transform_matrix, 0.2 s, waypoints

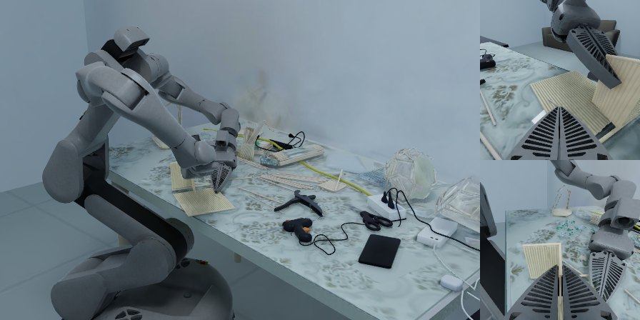R 201 42 83, -47 74 -49, 82 57 8, 5. L 278 75 19, 16 -86 -49, -98 -18 0, 0. Camera 970 -1610 792, -32 88 -34, 94 34 0
right matrix: -0.336 0.817 -0.468 0.201 0.363 0.571 0.736 0.042 0.869 0.078 -0.489 0.083; gripper: 0.005
left matrix: 0.087 -0.983 0.161 0.278 -0.485 -0.183 -0.855 0.075 0.870 -0.003 -0.493 0.019; gripper: 0.000

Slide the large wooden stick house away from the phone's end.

right matrix: -0.344 0.815 -0.466 0.189 0.365 0.573 0.733 0.053 0.865 0.082 -0.495 0.083; gripper: 0.000
left matrix: 0.085 -0.984 0.156 0.262 -0.485 -0.178 -0.856 0.087 0.870 -0.003 -0.493 0.016
